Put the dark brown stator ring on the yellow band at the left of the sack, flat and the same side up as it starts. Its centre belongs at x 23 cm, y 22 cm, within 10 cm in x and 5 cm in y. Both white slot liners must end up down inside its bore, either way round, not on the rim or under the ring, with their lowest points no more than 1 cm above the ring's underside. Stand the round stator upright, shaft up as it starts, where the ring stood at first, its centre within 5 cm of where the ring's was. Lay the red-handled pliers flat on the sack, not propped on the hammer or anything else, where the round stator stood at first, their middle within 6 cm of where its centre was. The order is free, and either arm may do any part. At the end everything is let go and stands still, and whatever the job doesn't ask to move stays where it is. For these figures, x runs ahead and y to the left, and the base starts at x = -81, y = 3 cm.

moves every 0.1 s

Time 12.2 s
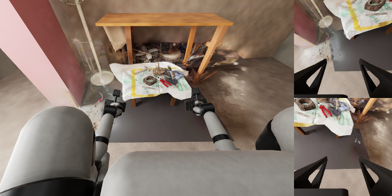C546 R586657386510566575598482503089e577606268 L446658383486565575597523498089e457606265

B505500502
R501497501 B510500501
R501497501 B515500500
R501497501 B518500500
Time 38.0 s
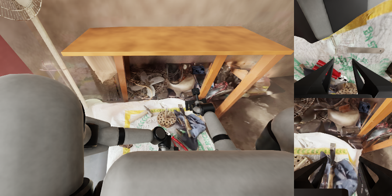C546 R583655386510566575598482502089e574603268 L530677300501600500403501524050e452581286

L522525496501507500500
L503521496
L501508494
L504498497
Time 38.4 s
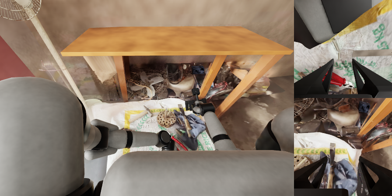C546 R583655386510566575598482503089e574603268 L531684299498600500404498527050e459584286

L503498499
L502498500
L502499500
L502499499
hold
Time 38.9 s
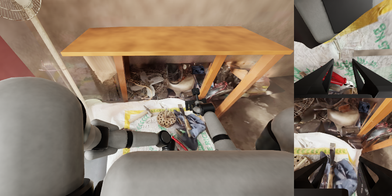C546 R583655386510566575598482503089e574603268 L532684298499600500404499527050e459584286

hold
hold
hold
L505505501500502499481
L510511502500503499481
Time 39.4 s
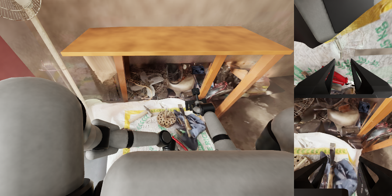C546 R583655386510566575598482503089e574603268 L534684299500600500404500529036e460585286

L508514501500502500490
L504514499
L501511499
L499510499
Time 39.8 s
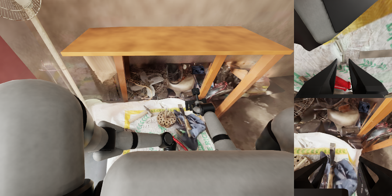C546 R583655386510566575598482503089e574603268 L535689299500600500405500531031e464586286

L500505499
L500502499
hold
hold
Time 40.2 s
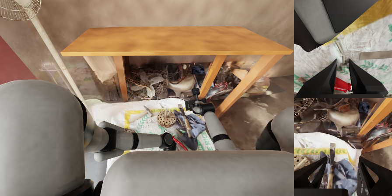C546 R583655386510566575598482503089e574603268 L535690299500600500405500531031e465587286

L500501499500500500470
L500501499500500500470
L500501499500500500483
hold
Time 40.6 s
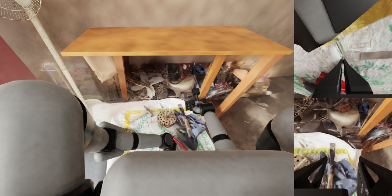C546 R583655386510566575598482503089e574603268 L535690299500600500405500531004e464587286

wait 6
L499489500
L499478500
L486471509500491500497
L468472520500483501497
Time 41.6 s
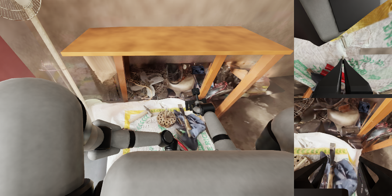C546 R583655386510566575598482503089e574603268 L536681299504600499403504525005e459584286

L444487528500475503497
L434496536501470503497
L431501534500468503497
L433501531499469502497
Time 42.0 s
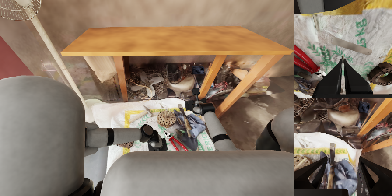C546 R583655386510566575598482503089e574603268 L511680312500600500401500485005e443579282

L439499532500469501497
L440499531500469500497
L439500528499469500497
L439501527499469500497
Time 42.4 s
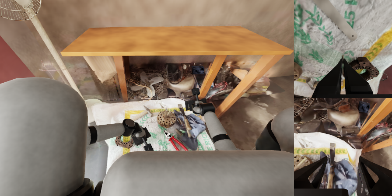C546 R583655386510566575598482503089e574603268 L489680325501600501417501445005e433575278

L441500528499469501497
L441501527499470501497
L452501521499479500497
L463500515500486500497
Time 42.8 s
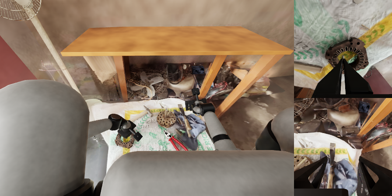C546 R583655386510566575598482503089e574603268 L468680335500600501440501420005e429573276

L483500506499494500497
L496499501
hold
L501498500
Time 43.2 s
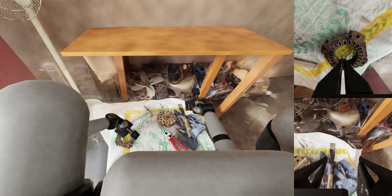C546 R583655386510566575598482503089e574603268 L464680336499600501443500418005e428572276

L501498500
L501498500
L500498501
L500498501
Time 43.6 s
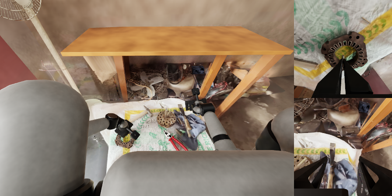C546 R583655386510566575598482503089e574603268 L465680336500600500443500418004e429573276

hold
hold
L500507500
L499515500
L499519500
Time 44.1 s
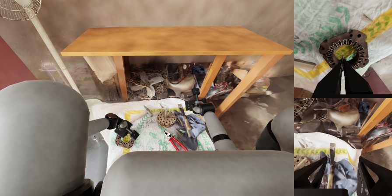C546 R583655386510566575598482503089e574603268 L463683336500600500444499417004e430574277

L502520497
L502515498
L501512500
L501507500
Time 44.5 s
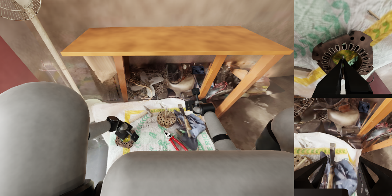C546 R583655386510566575598482503089e574603268 L463689336500600499444499417004e433577277

L502503500
L502501500
hold
hold
